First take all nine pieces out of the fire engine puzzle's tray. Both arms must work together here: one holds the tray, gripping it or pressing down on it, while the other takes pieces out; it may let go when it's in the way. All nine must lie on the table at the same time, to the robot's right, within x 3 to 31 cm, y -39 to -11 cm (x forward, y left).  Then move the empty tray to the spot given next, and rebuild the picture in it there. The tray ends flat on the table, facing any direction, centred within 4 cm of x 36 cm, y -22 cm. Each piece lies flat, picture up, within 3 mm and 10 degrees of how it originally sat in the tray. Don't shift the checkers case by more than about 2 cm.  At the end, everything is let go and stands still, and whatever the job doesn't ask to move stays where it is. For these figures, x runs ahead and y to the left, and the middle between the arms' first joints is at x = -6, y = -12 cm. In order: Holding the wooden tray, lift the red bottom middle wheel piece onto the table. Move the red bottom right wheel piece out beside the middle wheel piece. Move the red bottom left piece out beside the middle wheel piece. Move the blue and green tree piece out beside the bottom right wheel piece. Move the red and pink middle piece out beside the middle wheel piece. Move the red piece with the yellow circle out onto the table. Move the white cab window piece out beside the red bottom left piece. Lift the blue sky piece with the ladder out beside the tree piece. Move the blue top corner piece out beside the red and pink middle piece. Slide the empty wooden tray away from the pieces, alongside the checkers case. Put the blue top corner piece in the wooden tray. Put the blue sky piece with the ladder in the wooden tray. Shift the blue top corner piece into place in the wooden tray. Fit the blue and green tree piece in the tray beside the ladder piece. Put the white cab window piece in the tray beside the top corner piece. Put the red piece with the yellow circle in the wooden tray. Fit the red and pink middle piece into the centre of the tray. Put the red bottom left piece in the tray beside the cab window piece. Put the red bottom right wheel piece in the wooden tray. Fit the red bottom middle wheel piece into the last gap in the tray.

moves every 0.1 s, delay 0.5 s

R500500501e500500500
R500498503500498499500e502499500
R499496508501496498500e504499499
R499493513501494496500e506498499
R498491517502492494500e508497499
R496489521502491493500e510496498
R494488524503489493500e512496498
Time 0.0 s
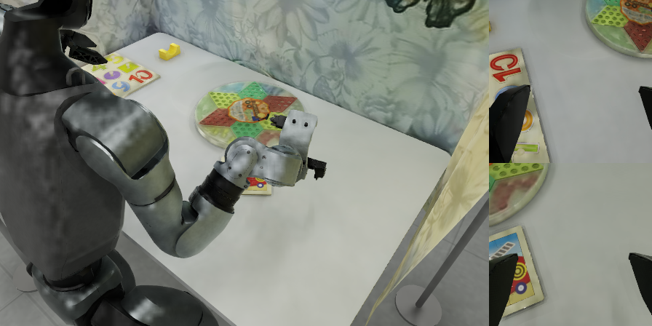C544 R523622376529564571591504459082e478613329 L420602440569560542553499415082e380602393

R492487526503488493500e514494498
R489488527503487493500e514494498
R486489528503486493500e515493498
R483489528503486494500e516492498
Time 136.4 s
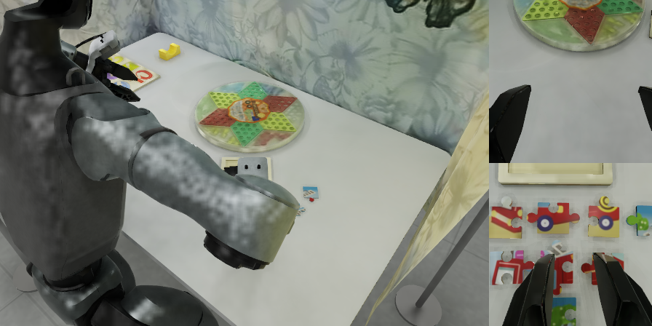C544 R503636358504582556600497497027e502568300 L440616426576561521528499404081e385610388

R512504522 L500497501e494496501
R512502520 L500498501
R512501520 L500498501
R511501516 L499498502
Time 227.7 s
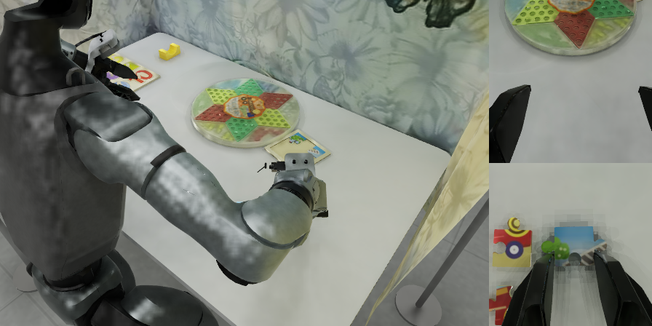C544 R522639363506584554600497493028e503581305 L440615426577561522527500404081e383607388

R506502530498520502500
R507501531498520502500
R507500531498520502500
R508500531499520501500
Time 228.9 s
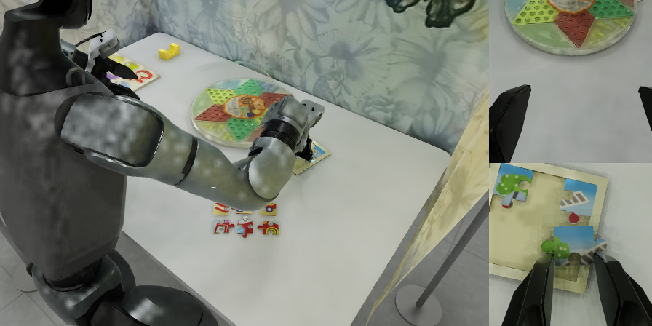C544 R529637398537585538574498432028e502595340 L440615426577561522527500404081e383607388

R501499515501503498500
R501499516
R500499515501501498500
R500498514
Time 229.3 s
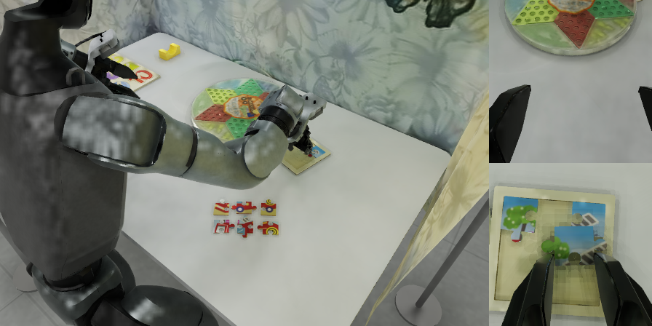C544 R531637403542585532564498423028e500594348 L440615426577561522527500404081e383607388

R499497512500500498500
R500497512
R500497514501498497500
R500496512501497497500
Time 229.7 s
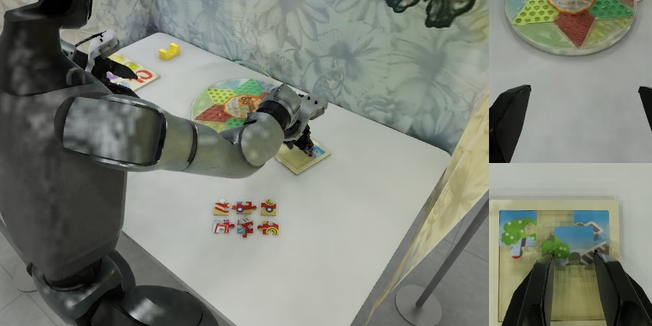C544 R532639406543585530559498420028e498592352 L440615426577561522527500404081e383607388

R499495509501497498500
R497495508500496498500
R497494508500496498500
R497494508500496498500
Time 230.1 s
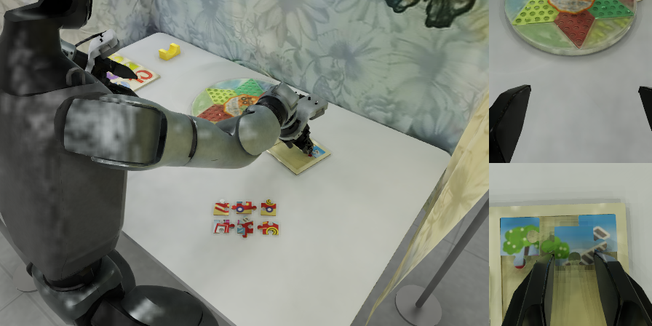C544 R533640408544585528557498418028e497590355 L440615426577561522527500404081e383607388

R497494507500497498500
R497494507500497498500
R497494508500497498500
R497494508500497498500
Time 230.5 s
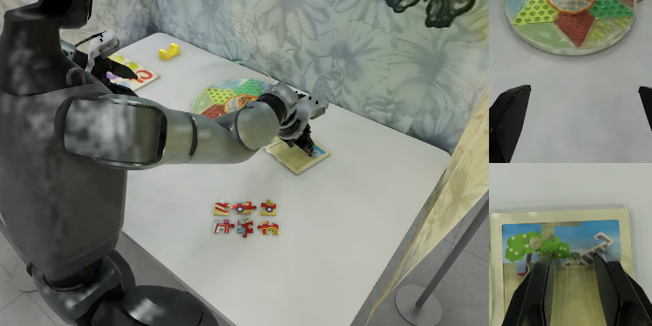C544 R533641408544585529557498418028e497589356 L440615426577561522527500404081e383607388

R497494508501497498500
R497494508501496498500
R496494508501496498500
R497494507500497498500
R497494507500497498500
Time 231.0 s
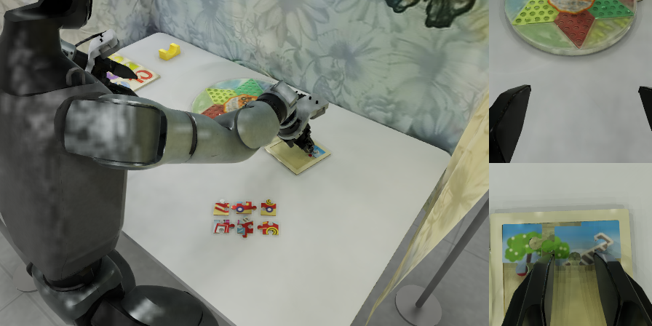C544 R533641409544585528557498418028e497589356 L440615426577561522527500404081e383607388

R498495507500497498500
R498494507500497498500
R498494507500497498500
R497494507500497498500
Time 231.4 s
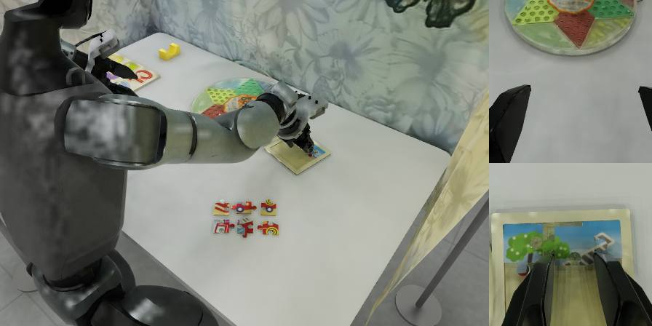C544 R533641409544585529557498418028e497589356 L440615426577561522527500404081e383607388

R497494507500497498500
R497494507500496498500
R497494507500496498500
R497494507500496498500
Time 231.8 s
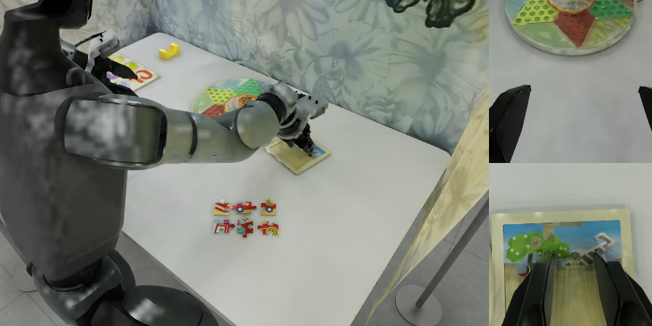C544 R533641409544585529557498418028e497589356 L440615426577561522527500404081e383607388

R497494507500497498500
R498494507500497498500
R498494507501497498500
R498495507501498498500
R498494507501498498500
R499495506
R499495505
R499495505
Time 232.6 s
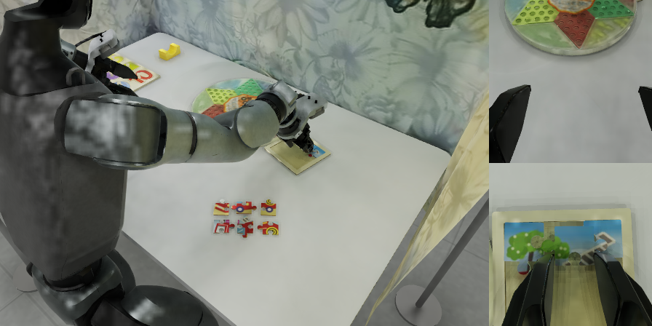C544 R533641409544585528558497418028e497589356 L440615426577561522527500404081e383607388

R499495506
R499496505
R499496505
R499495505
R499495505
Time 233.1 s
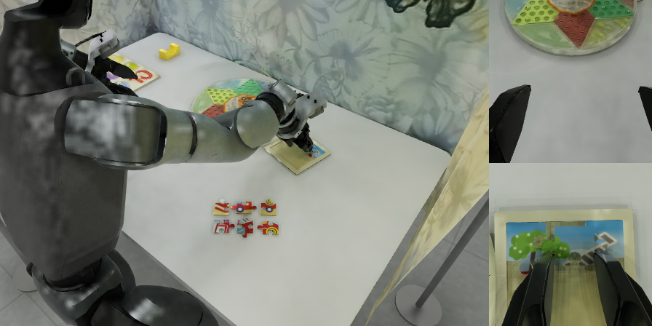C544 R532640409544585529558497419028e497589357 L440615426577561522527500404081e383607388

R498495507
R497496507
R497497506
R498496506
R499497506
R499497505
R499497505
R498497505
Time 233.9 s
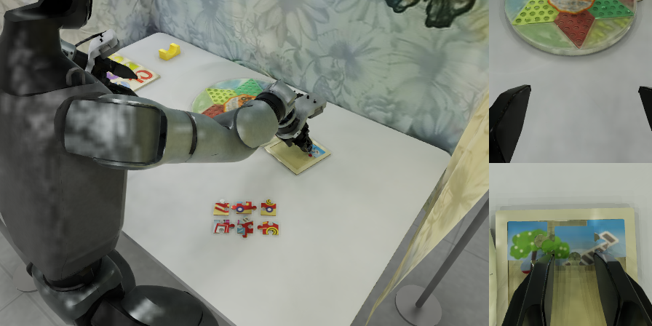C544 R532641409544585529558497419028e496589357 L440615426577561522527500404081e383607388

R498497504
R498497504
R498497505
R498497505
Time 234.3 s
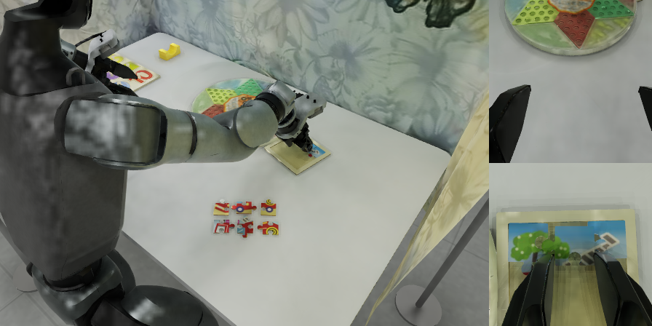C544 R532641409545585529558497419028e496589357 L440615426577561522527500404081e383607388

R499497504
R498497504
R498497504
R498497504
R498497504
